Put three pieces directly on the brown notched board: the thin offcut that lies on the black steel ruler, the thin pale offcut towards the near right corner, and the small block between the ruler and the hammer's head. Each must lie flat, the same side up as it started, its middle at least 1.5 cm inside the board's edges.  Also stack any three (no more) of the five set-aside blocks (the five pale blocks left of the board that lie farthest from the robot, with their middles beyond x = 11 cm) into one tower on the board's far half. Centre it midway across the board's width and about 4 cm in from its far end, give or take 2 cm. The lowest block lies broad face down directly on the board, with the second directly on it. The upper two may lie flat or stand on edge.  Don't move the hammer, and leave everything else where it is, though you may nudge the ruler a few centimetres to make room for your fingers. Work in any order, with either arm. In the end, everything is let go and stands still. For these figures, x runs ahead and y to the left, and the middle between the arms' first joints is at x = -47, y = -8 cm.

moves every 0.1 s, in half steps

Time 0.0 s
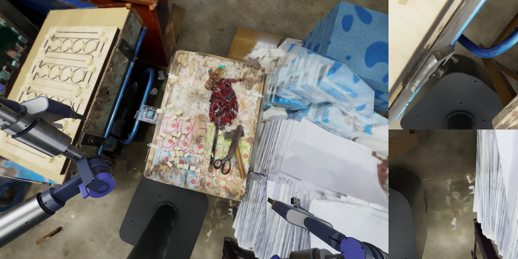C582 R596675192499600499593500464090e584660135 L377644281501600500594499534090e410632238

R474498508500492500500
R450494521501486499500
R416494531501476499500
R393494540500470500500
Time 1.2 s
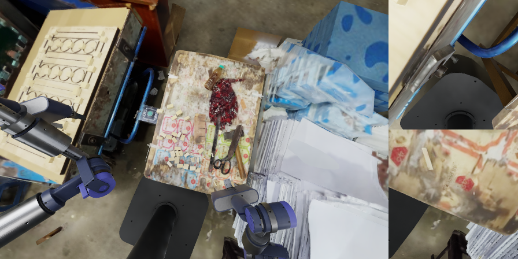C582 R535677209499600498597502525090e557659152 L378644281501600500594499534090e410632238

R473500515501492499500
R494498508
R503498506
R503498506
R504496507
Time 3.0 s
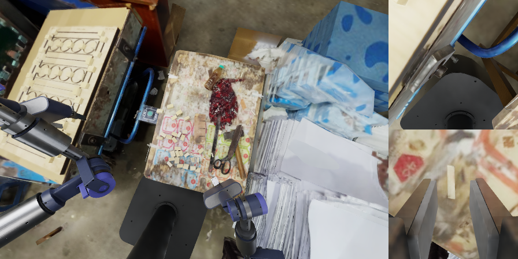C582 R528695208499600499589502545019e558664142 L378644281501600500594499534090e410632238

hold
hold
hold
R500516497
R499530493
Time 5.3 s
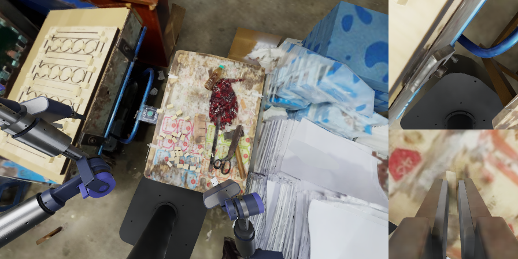C582 R528696207500600499589501546006e558664142 L378644281501600500594499534090e410632238

R481432552
R469458583
R460486603
R459496610
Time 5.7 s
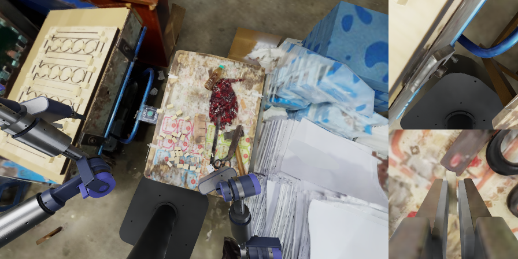C582 R521690225499600498589501545006e551656158 L378644281501600500594499534090e410632238

R457496611
R457494611
R456494610
R457494608
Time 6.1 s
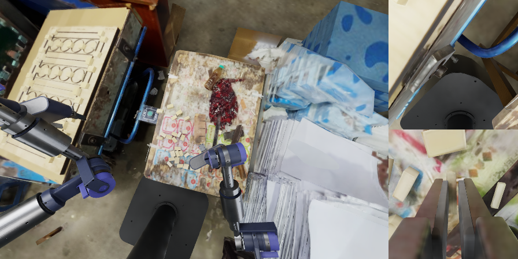C582 R512690248499600498589501545006e543643174 L378644281501600500594499534090e410632238

R459494607
R466498589
R472500569
R487508535
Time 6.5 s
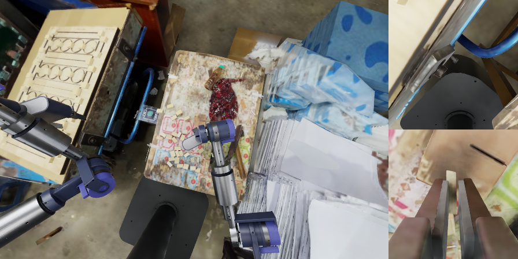C582 R506690265499600499589501545006e537629186 L378644281501600500594499534090e410632238

R496514510
R499510501
R500504500
hold
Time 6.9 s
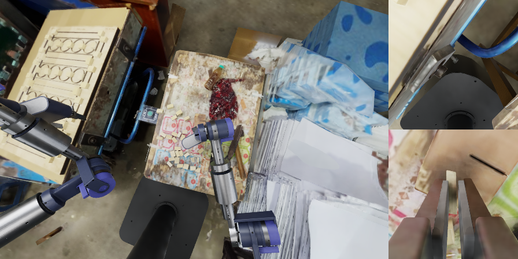C582 R506692266499600499589501545006e536628186 L378644281501600500594499534090e410632238

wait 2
R500514500
R501528504
R500528503
R500524500
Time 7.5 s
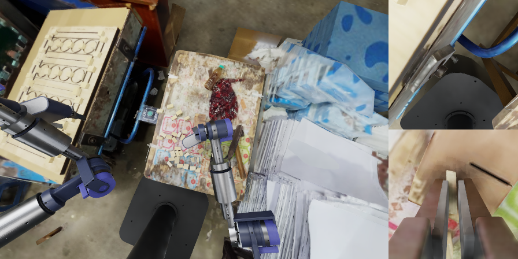C582 R506696267499600499589501545006e536628186 L378644281501600500594499534090e410632238

R500516500
R500508500
R500504500500500500514
R500502500500500500509
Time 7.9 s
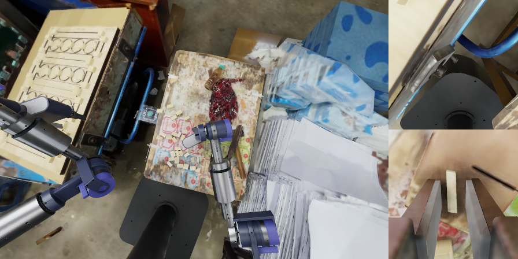C582 R506698266499600499589501545015e536629185 L378644281501600500594499534090e410632238

hold
hold
hold
hold
R504480496500502500505
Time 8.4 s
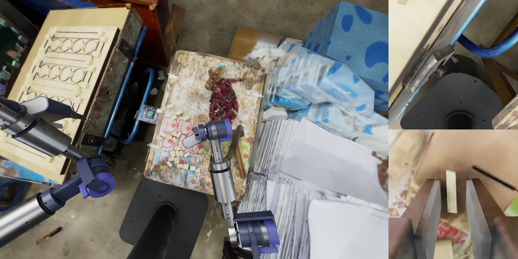C582 R506697266499600499589501545016e537630185 L378644281501600500594499534090e410632238

R507460493500504500505
R530464468500512500500
R552474441500520500500
R566492425499520501500
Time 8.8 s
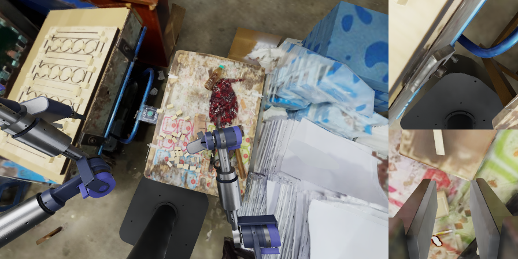C582 R513690258499600500593501536019e541637180 L378644281501600500594499534090e410632238

R570498423500520500500
R560508436500516500500
R545516448500508500500
R523520472
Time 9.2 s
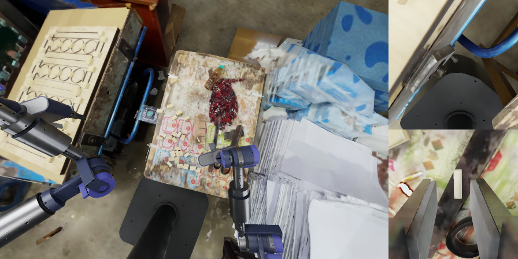C582 R524692246499600500596501528019e549647170 L378644281501600500594499534090e410632238

R507522493
R500514500
hold
hold
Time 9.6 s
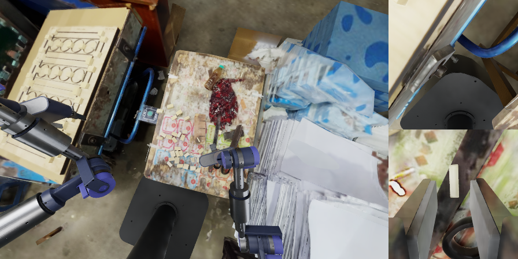C582 R525694245499600500596501527019e549649169 L378644281501600500594499534090e410632238

hold
R500512500500498500500
R501524499500494500500
R501524499
R500520500
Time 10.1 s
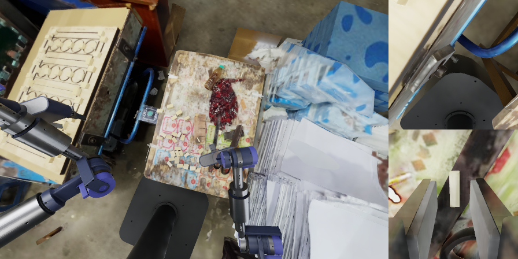C582 R524698246499600500596501529019e550649168 L378644281501600500594499534090e410632238

R500514500
R501510499
R500506500500500500495
R500502500500500500495
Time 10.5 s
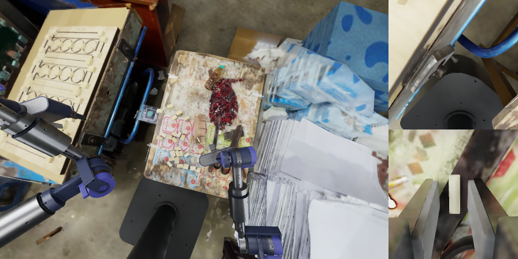C582 R524700246499600500596501529016e550650167 L378644281501600500594499534090e410632238

R500500500500500500493
R500500500500500500494
R500500500500500500495
R500500500500500500495
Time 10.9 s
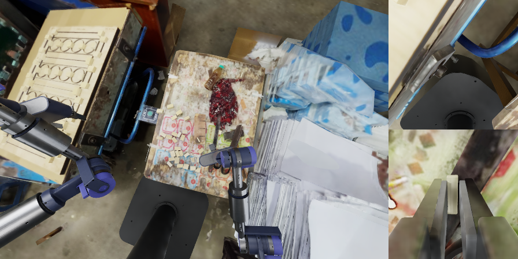C582 R524700246499600500596501529007e550650167 L378644281501600500594499534090e410632238

R500500500499500499495
R499500499500500500495
R500500500500500500495
R500500500500500500507
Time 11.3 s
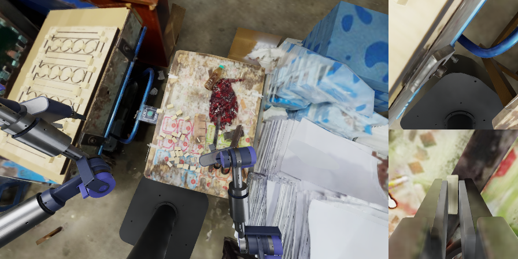C582 R524700246499600500596501530006e550650167 L378644281501600500594499534090e410632238

hold
R497476506
R496452510
R474456551
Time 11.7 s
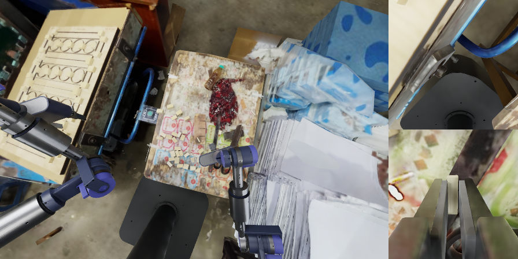C582 R523695248499600499595501530006e548646171 L378644281501600500594499534090e410632238

R451472587
R439482604
R439490607503500500500
R451504587
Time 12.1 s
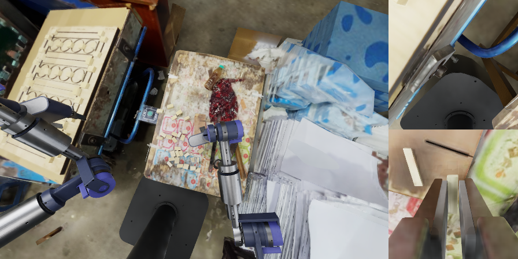C582 R512693268499600500596501529006e539629185 L378644281501600500594499534090e410632238

R461516566
R480520534
R493518510
R500514500
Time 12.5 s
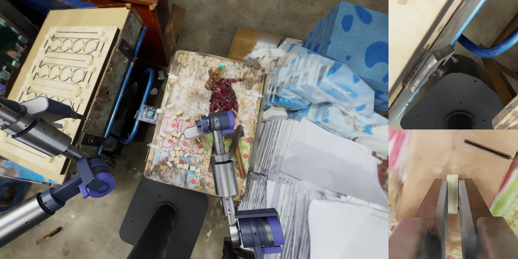C582 R508697275499600501596501529006e535620191 L378644281501600500594499534090e410632238

R500508500
R500504500501500501514
R500502500501500501509
hold
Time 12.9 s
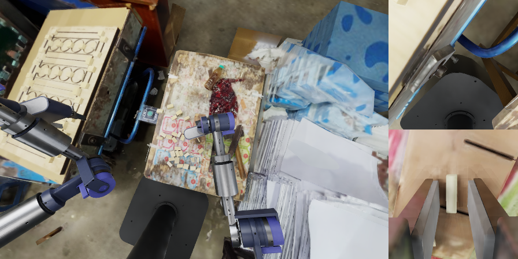C582 R508698275499600501596501529016e535621190 L378644281501600500594499534090e410632238

hold
hold
hold
R503478500500486500539
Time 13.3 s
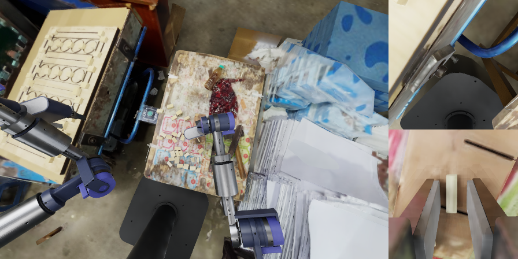C582 R508697274499600501595501532024e536621190 L378644281501600500594499534090e410632238

R507454499500472500539
R527456499499454499522
R545466498499436499500
R562482498500432500500
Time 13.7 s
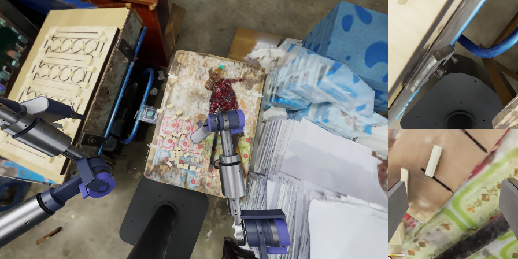C582 R515689274498600500575501567055e541621191 L378644281501600500594499534090e410632238

R572494497500432500500
R579500495499432499500
R579498495499432499500
R575502497499446499500e537514492
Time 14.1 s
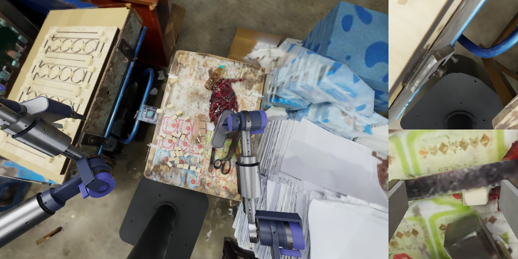C582 R531688273499600499532501595055e551624190 L378644281501600500594499534090e410632238

R569506497500460500500e530514491
R538514496500480500500
R513520499
R499512501
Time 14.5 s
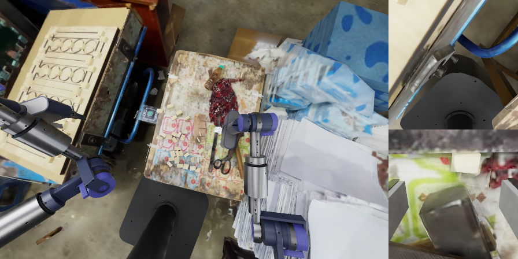C582 R538691273500600499519501598055e554626189 L378644281501600500594499534090e410632238

hold
hold
hold
R500516497
R501530496500498500500
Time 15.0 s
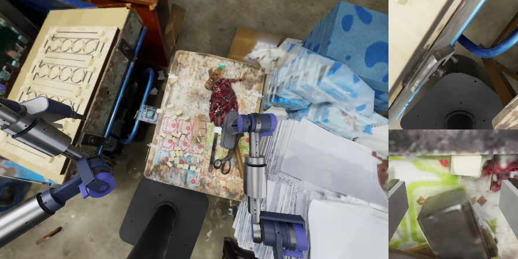C582 R538693273500600499519501598055e554626189 L378644281501600500594499534090e410632238

R500538497
R499538499
R496526504500500500495
R494516511500500500495
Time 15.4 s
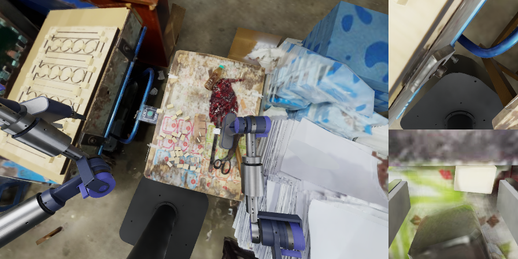C582 R538700272499600499518501598052e553627188 L378644281501600500594499534090e410632238

R491506517500500500493
R491500520500500500493
R494500511500500500493
R499500504500500500493
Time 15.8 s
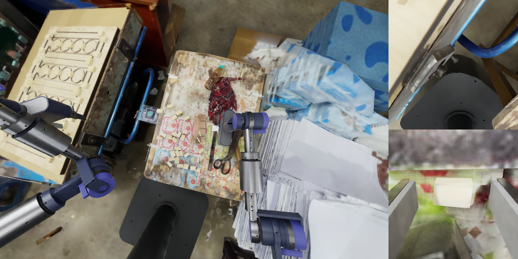C582 R536700276499600499518501598043e552623191 L378644281501600500594499534090e410632238

R500500500500500500493e489504497
R500500500500500500493e490504496
R497500500500500500493
R500500500500500500493
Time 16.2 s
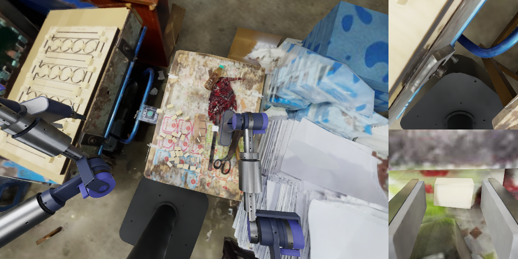C582 R536700276500600499518501598031e550623191 L378644281501600500594499534090e410632238

R500500500500500500493
R500500500500500500493
R500500500500500500493
R500500500500500500493
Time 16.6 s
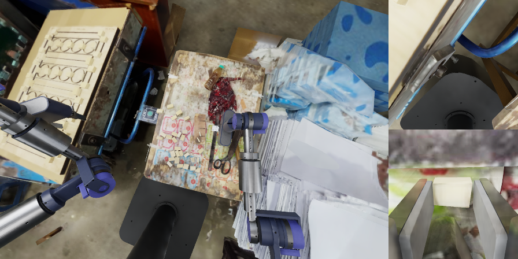C582 R537700276500600499518501598023e550623191 L378644281501600500594499534090e410632238

R500500500500500500493
R500500500500500500495
R497474500500500500495
R497448500500500500507
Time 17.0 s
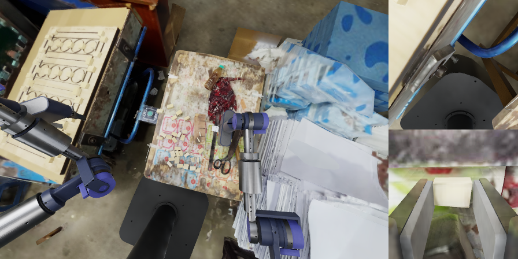C582 R536697275500600499518501598023e550623191 L378644281501600500594499534090e410632238

R477450505501524501500
R459460509504546504500
R446478511506558506500
R443494511504570504500
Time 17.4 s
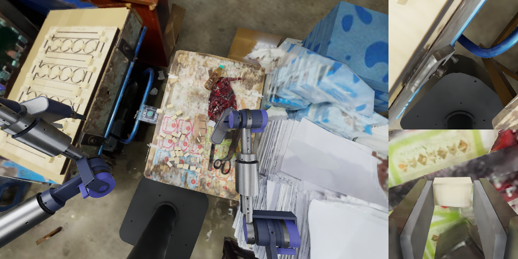C582 R528690278497600502553500585023e546622191 L378644281501600500594499534090e410632238

R440500510504572504500
R440498510506570506500
R442500512506570506500
R439504512504572504500
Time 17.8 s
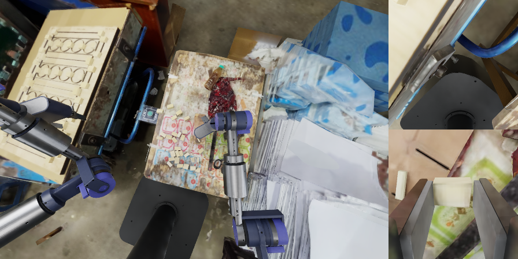C582 R515690280496600507590500543023e538622190 L378644281501600500594499534090e410632238

R445516509504552504500
R453530506503534503500
R476528504501518501500e477490500
R493522501
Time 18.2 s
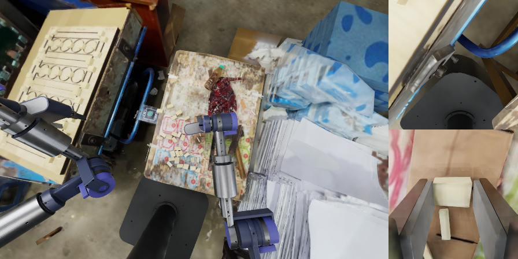C582 R508695282497599510598501522023e532621190 L378644281501600500594499534090e410632238

R497516500
R500510500
R500504500500500500514
R500500500500500500509
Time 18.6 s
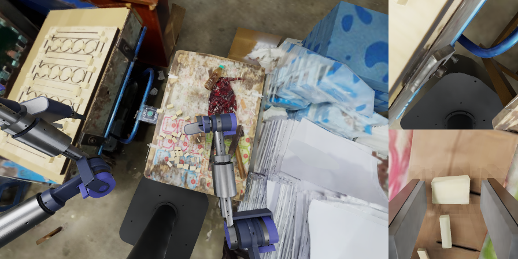C582 R508697282497599510598501522033e532620189 L378644281501600500594499534090e410632238

hold
hold
hold
hold
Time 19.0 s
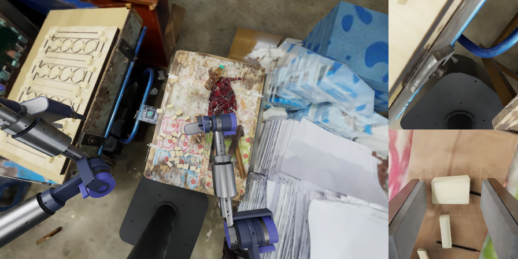C582 R508697282497599510598501522032e532621189 L378644281501600500594499534090e411632237

R503478497 L527500505501510499460
R507454496 L554500509504520499460
R530440476500500500540 L589504514507534499466
R553434460500500500540 L614508520509544497483
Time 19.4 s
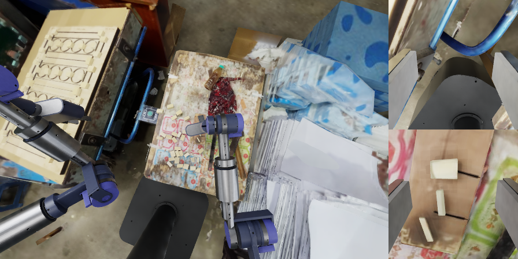C582 R511686279496599510597501522061e534625187 L391645283502600503599498517043e416632232

R573450440497500500540 L624516522509548497493
R583460433500500500519 L624522522509550497500
R584466435 L621536519509550497500
R580468439 L619546519509550497500
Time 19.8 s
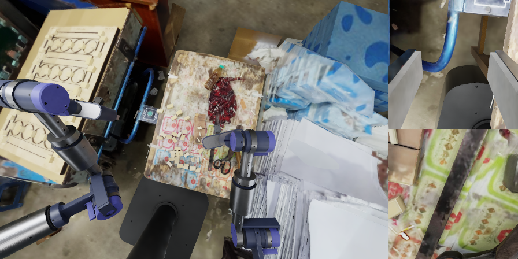C582 R528676266497599510597501523090e542636181 L418651289507599509598495479040e418635223

R559476454 L614556517509550497500
R541484468 L611562517509548497500e473534484
R521492485 L607566516509548497500
R506500494 L603570517509548497500
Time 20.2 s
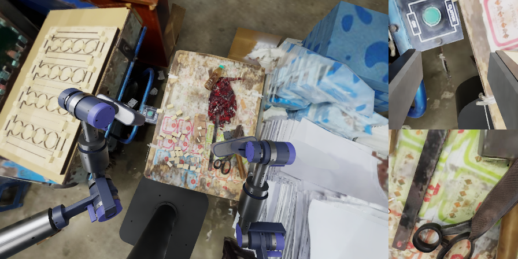C582 R535673260497599510597501522090e546639178 L441664293513598513584496446040e413641220

L606570517509546497500
L607570516509546497500e470516518
L604572516507544499500e463514531
L593578518508542500500
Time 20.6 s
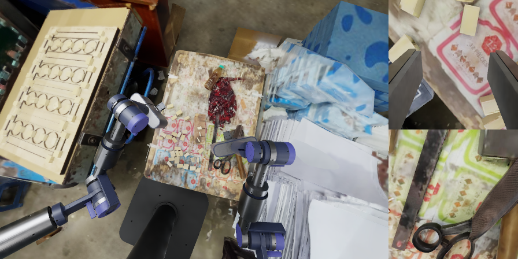C582 R536673260497599510597501522090e547639178 L465679296519597513561499420040e409643222

L572570514504528499500
L549564508501514499500
L524544505e473510521
L506526500e464512524
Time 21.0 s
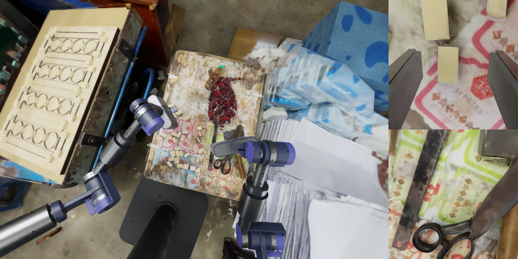C582 R536673260497599510597501522090e547639178 L474690298521597513552500415040e406644224

L496514501
L500504500
hold
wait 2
L496516499500500500495
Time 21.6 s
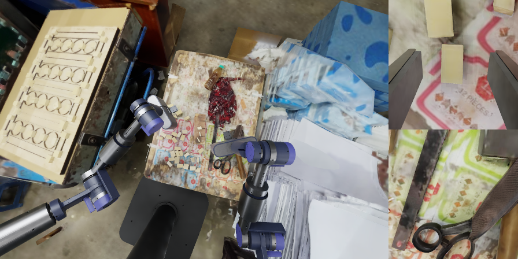C582 R536673260497599510597501522090e547639178 L474691298521597513552500414038e404645226

L493532498500500500495
L493536498500500500493
L494532500500500500494e469512514
L497528500e466510522
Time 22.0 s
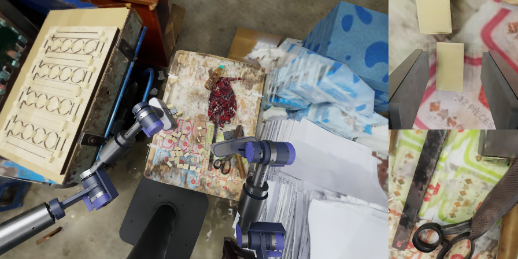C582 R536673260497599510597501522090e547639178 L473698298521597513552500415031e400647226

L496526501
L499514501500500500495
L500504500500500500495
L500500500500500500493e486500514
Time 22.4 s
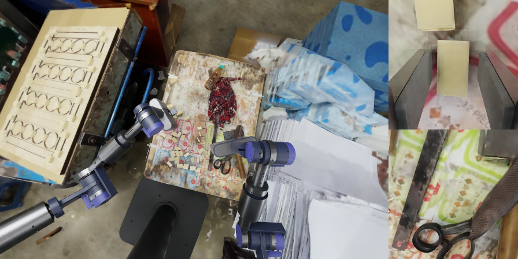C582 R536673260497599510597501522090e547639178 L473700298521597513552500414026e398648227

L500500500500500500493e486500514
L496500501501500501493
L500500500500500500493
L500500500500500500493
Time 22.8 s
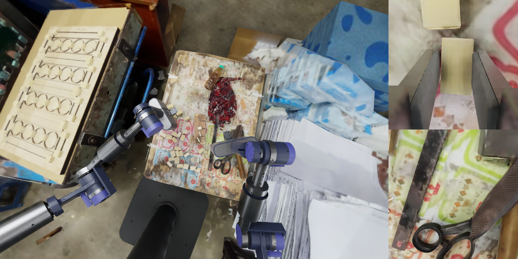C582 R536673260497599510597501522090e547639178 L472700298521597513552500415019e396648228

L500500500500500500493
L500500500500500500495
L500500500500500500495
L500500500500500500507
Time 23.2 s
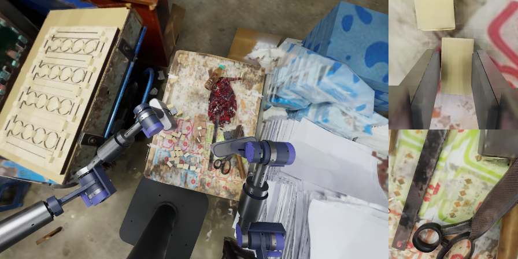C582 R536673260497599510597501522090e547639178 L473700298521597513552500414018e396648229

hold
L500478500
L501458499
L531446498500496500500
